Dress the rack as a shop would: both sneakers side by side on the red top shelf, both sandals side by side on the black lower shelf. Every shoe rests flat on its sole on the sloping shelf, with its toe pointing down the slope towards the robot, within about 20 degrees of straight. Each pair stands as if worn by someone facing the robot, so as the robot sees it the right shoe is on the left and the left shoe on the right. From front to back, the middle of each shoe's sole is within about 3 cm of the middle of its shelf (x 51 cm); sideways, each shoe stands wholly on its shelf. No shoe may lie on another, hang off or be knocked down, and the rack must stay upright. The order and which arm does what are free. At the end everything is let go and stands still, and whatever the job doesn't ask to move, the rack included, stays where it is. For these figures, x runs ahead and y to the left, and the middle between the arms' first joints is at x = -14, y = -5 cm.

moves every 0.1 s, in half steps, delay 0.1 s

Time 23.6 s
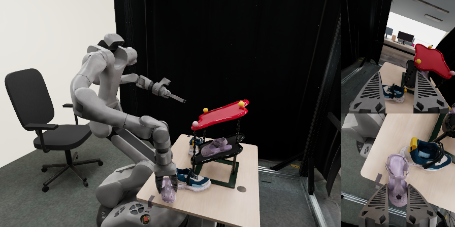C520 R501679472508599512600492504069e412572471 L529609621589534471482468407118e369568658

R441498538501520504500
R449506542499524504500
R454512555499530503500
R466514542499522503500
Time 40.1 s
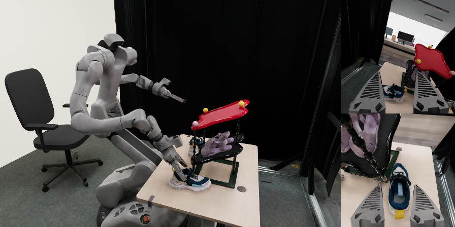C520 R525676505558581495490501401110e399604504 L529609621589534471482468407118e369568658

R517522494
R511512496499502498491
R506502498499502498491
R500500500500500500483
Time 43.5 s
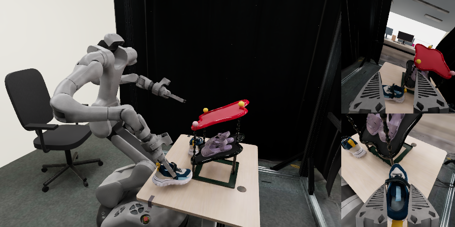C520 R504669501548586519533502406082e388578476 L529609621589534471482468407118e369568658

R471500519501460502490
R487498524501460497490e501496497
R496500525502462495490e506510504
R498508541505462496490
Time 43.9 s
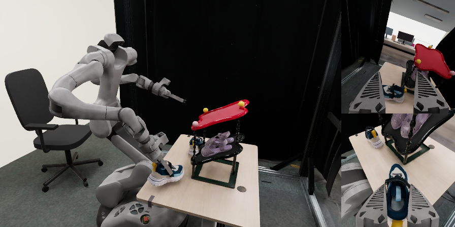C520 R498670506540586532559503419082e388573473 L529609621589534471482468407118e369568658

R498512543504462494490
R513508538505466490490
R512518538505470490490
R511522530506478492490e510536522
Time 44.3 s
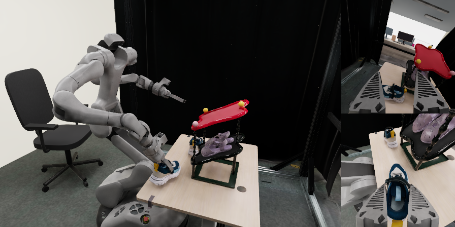C520 R497673515533583545578503437082e390576474 L529609621589534471482468407118e369568658

R511522524504484492490e508534523
R503524516503492497490
R497524510
R500514500500500500514
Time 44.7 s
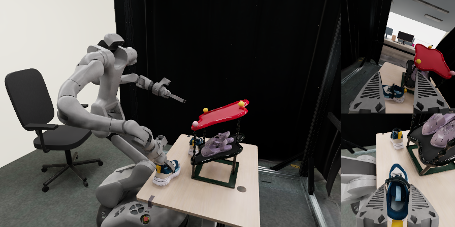C520 R499677519532581550584501445082e392581477 L529609621589534471482468407118e369568658

R500506500499500498514
R499504498498500501512
R497504497
R497504497
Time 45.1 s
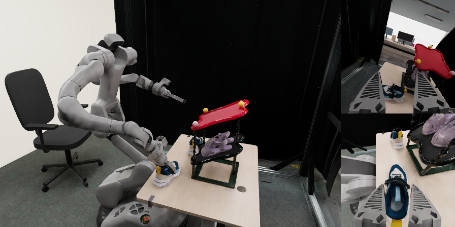C520 R499678519532580550584501445094e392582478 L529609621589534471482468407118e369568658

R497504497
R497504497
R500508494493498509517
R503514490485498516517
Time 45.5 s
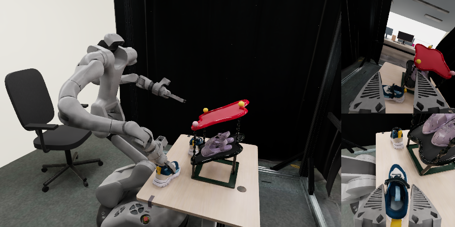C520 R498679519530582549584502446098e394583478 L529609621589534471482468407118e369568658

R516510490479496518510
R518510490476494521500
R519502493474492522500
R520496495471492521500
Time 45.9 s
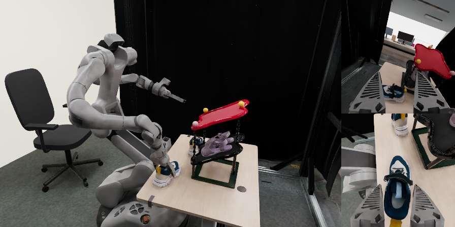C520 R496684517514592537586507449110e405586480 L529609621589534471482468407118e369568658

R518490498471492521500
R518486498471492521500
R521484493473494520500
R520484491473494520500e615464519
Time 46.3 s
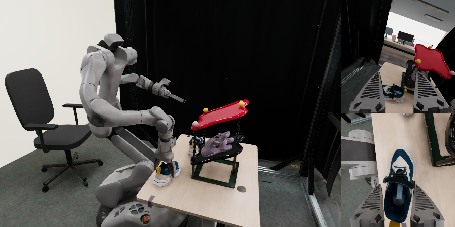C520 R495685517495598517587513453110e424586484 L529609621589534471482468407118e369568658

R516484486471498521500e617456524
R524474479469502521500
R519468489474506518500
R515466499479508512500
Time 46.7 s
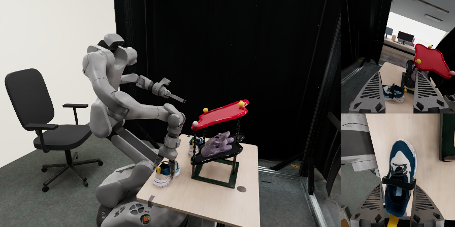C520 R494684514477597498585519451111e443580490 L529609621589534471482468407118e369568658

R510476503489506506491
R513486502496502501491
R504496499500500500483
R500498500500500500483
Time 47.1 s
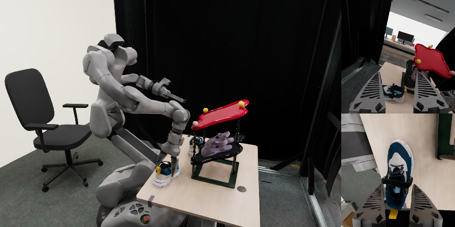C520 R495680514473596491583519447098e452576494 L529609621589534471482468407118e369568658

R501498502500500500483
R503498501500500500483
R504498499499500498483
R503500497500500500483
